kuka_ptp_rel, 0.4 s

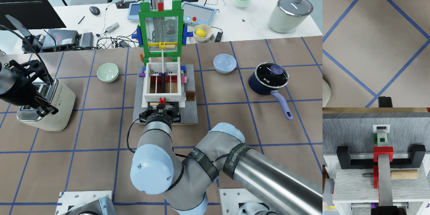R joints 133 -92 120 -154 -120 -145, 405 -2 292, 71 -3 -70, 4 100 0, 21. L joints -70 -74 -104 -92 89 68, 397 373 333, 0 0 -100, -72 -69 0, 1. Camera 182 -28 795, 41 4 -91, -2 -100 -6

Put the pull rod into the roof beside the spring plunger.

R: PTP_REL {A1 -0.05, A2 0.12, A3 0.04, A4 0.00, A5 0.07, A6 0.16}
R: GRIP(0.0)
L: GRIP(0.0)
